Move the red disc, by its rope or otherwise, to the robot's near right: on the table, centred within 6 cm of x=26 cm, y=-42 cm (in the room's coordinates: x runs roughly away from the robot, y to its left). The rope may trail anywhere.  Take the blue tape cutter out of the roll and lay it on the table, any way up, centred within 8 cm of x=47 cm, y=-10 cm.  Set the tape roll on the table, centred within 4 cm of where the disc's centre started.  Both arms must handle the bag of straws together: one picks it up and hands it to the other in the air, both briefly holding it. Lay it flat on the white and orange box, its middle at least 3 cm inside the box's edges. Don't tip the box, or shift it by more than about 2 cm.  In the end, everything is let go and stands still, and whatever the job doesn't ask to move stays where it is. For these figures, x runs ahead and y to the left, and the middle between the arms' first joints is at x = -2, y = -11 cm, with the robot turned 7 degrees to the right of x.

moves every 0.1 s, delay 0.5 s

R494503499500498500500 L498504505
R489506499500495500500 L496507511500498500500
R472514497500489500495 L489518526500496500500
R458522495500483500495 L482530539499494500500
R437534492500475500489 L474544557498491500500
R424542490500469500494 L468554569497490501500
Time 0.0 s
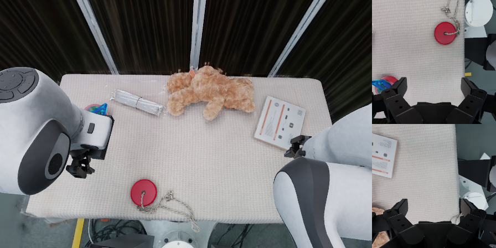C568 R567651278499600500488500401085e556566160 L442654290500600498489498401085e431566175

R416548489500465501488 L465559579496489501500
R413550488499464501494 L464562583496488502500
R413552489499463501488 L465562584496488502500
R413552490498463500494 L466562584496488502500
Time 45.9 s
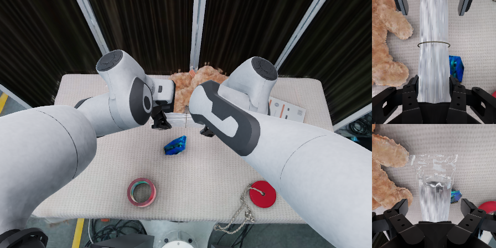C568 R516686330466594502494500400085e553566228 L488687330535594498494500400043e443563236

R500499500500500500460
R500499500500500500460
R500499500500500500460
R500499500500500500460
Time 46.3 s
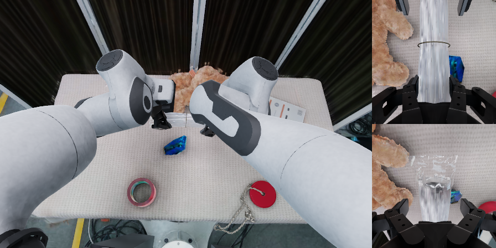C568 R516686330466594502494500400067e553566228 L488687330535594498494501400043e443563236

R500499500500500500460
R500499500500500500460 L500499499500500500540
L500498499500500500540
L500498499500500500540
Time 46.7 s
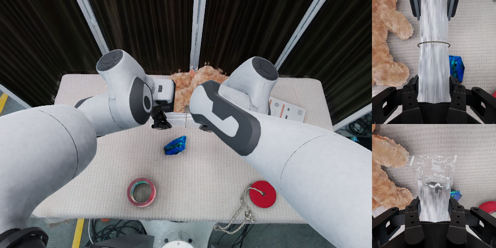C568 R516686330466594502494500400041e553566228 L488687330535594498494500400043e443563236

L500498499500500500534
L498494499500500500523
L496489498500500500512
R507499501 L490474498
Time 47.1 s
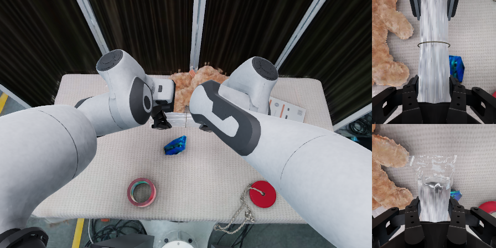C568 R516686330466594502494500400041e553566228 L488687330535594498494501400050e443563236

R513499502500499500490 L483460498
R531499505500497500490 L469448493
R547499508500496500490 L458442487
R568500511499495500490 L450450480
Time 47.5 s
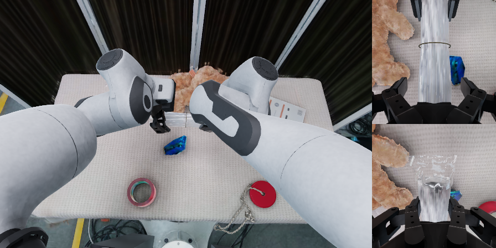C568 R516686330466594502494500400041e553566228 L488686331535594498494501400084e443563236

R582499514498494500490 L447461475
R590500516498493500490 L453475473
R592501519498492500490 L461485472
R592504520498492499490 L473492476
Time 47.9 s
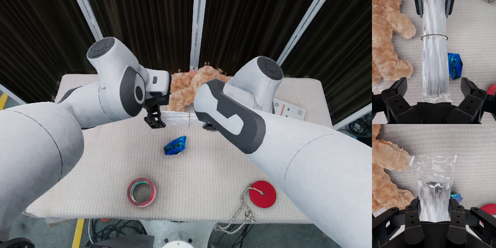C568 R523687331466594503496501400041e555566229 L482675332534594498493500400085e440561230

R591506521498492498490 L483495480
R590507521498491498490 L492497484501503500500
R590507521497491498490 L496499487501503500500
R591508521497491498490 L499499489501503499500
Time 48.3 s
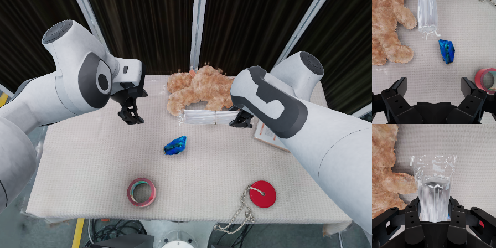C568 R549685334464593502501502400041e560567231 L466665328534594498496499400085e436559221

R593508521497491497490 L499499490502502499500
R587515520497492497490 L499499490502502499500
R580522519497492497490 L499499490502502499500
R560535516496493498490 L499499490502502499500
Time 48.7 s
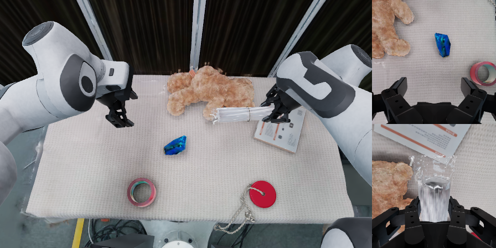C568 R577686338464593500507503400041e568571237 L462663326534594498496499400085e435559217

R544546513496494498490 L499499490502502499500
R525556509496496498490 L499499490502502499500
R512562506496496497490 L499499491
R505556505497497497490 L499499494
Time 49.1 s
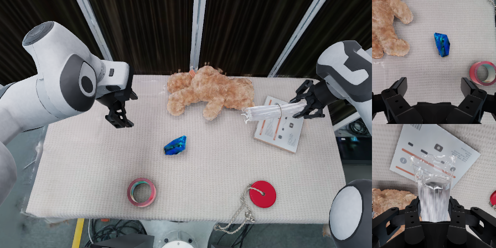C568 R603688343464593499514504401041e577579246 L462663326534594498496499400085e435559217

R502547505498498498490 L500499498
R502533505
R504522505 L501500503
R504514506 L501501504
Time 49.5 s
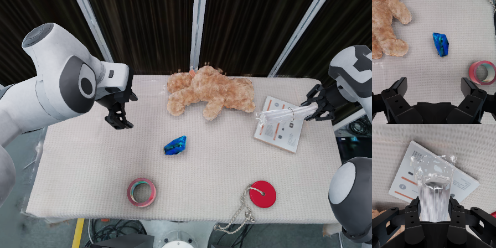C568 R614703344465593495517502401041e583588254 L462664324534594497494499400085e435559216

R504511506 L501501504
R503507505 L502501504
R503505505 L502501504
R503503505 L502501504
